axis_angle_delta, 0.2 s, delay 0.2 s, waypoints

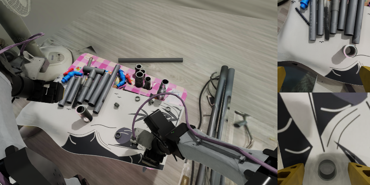R 188 15 19, 7 33 -94, 97 -23 -1, 55. L 276 378 224, 46 1 -89, -2 -100 -1, 94. Camera -11 32 701, 56 7 -83, 12 -99 0

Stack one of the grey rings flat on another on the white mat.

right position: 0.0 0.0 0.0; rotation: -0.45 -0.61 -0.65 0.5; gripper: 1.3
